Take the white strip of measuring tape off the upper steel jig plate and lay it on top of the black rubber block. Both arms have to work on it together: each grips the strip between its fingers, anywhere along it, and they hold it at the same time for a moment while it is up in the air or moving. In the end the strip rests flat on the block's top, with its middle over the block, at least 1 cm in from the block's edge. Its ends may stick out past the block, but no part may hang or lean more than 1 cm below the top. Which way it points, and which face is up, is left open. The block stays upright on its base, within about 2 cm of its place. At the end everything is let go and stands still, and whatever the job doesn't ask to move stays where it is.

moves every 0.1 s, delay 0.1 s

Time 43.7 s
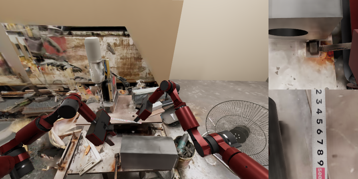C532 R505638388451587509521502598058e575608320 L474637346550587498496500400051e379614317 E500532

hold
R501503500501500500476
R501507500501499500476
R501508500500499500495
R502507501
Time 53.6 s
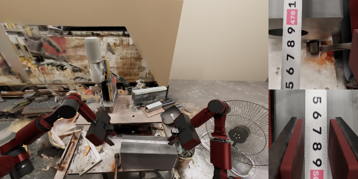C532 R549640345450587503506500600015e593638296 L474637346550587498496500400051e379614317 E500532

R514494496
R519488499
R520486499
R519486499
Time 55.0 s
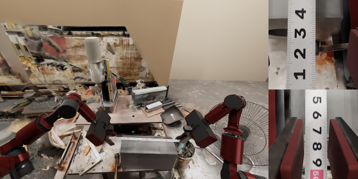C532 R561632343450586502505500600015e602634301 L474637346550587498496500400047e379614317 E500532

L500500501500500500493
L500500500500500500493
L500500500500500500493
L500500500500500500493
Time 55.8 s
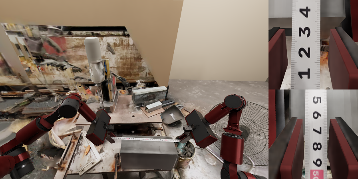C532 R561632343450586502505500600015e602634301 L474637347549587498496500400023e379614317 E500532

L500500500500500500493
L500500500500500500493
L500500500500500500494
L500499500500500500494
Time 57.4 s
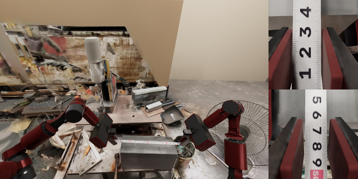C532 R564640344450586503505500600015e608638295 L476645348550587498495500400015e382620314 E500532

R501504500 L501504500
R500504500 L500504500
R500506500 L501505501
R501506500 L501506501e506507496
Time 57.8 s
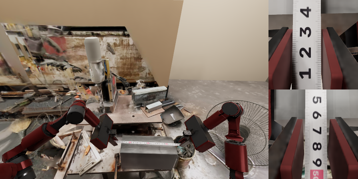C532 R564642344450586503505500600015e608639294 L476647348550587498495500400015e382621313 E500532

R501505500 L500505500e506507496
R500505501 L501504499
R500504501 L501504500
R501504500 L500504500
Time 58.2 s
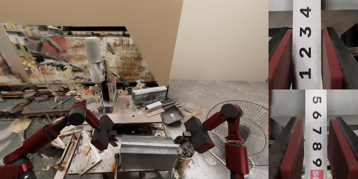C532 R564645344450586502505500600015e609640292 L476649348550587498495500400015e383623311 E500532

R500504500 L500503500
R500504500 L501503500
R500503500 L501503500
R500502500 L500502500
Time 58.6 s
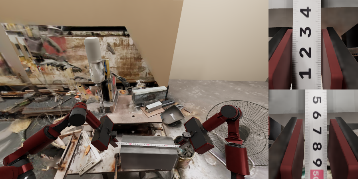C532 R564646344450586503505500600015e609641292 L476651348550587498495500400015e383624311 E500532

R500503500 L500503500
R500504500 L500503500
R500504500 L500503500
R500503500 L500503500e505505497
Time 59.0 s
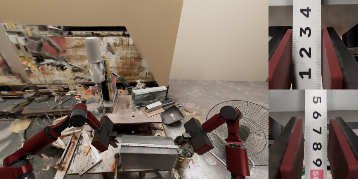C532 R564647344450586502505500600015e610641291 L476652348550587498495500400015e383624310 E500532

R500503500 L500503500e505505497
R500503500 L501503500
hold
hold
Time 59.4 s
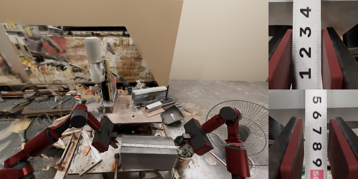C532 R564649344450586502505500600015e610642290 L477653348550587498495500400015e384626309 E500532

hold
hold
R500500500500500500519 L500500500500500500520
R500500500500500500519 L500500500500500500520
R500500500500500500506 L500500500500500500505
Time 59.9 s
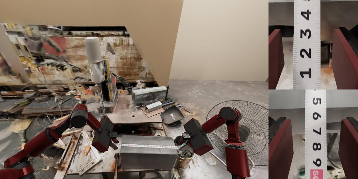C532 R564649344450586503505500600031e610642290 L477653348550587498495500400032e384626309 E500532

hold
hold
hold
R500491500500500500536 L499491500500500500535
R501482500500500500536 L499482499500500500535
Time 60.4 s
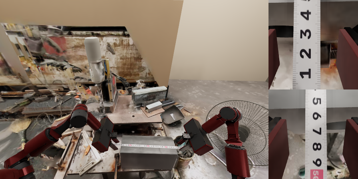C532 R564649344450587502505500600045e610641291 L477653348550587498496500400046e384625310 E500532

R506471500500500500512 L494471500500500500513
R510463500 L490463501
R511461500 L489461502
R511463500 L489463501
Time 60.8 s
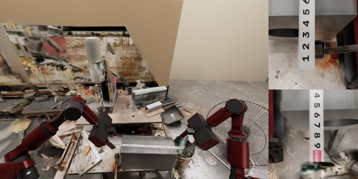C532 R568636344450587502505501600070e610636297 L474640348550587497496499400070e384620313 E500532

R506479500 L494479501
R501494500e506496503 L499494501
Re506499500
hold
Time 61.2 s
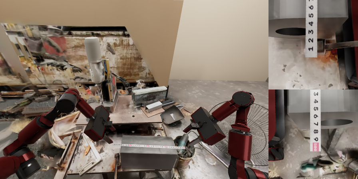C532 R569629344450587502505500600070e610631303 L472632349550586498496500400070e383616317 E500532

hold
hold
hold
hold
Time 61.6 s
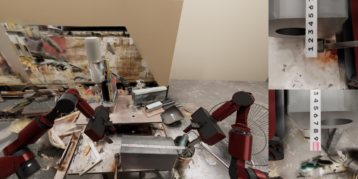C532 R569629344450587502505500600070e611631303 L472632349550587498496500400070e383616317 E500532

hold
hold
hold
hold
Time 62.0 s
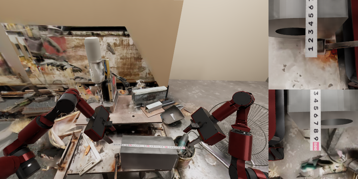C532 R569629344450587502505500600070e611631303 L472632349550587498496500400070e383616317 E500532

hold
hold
hold
hold
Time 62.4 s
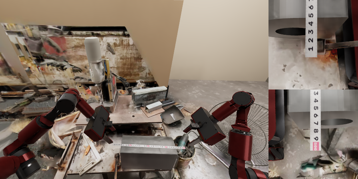C532 R569629344450587502505500600070e611631303 L472632349550587498496500400070e383616317 E500532

done
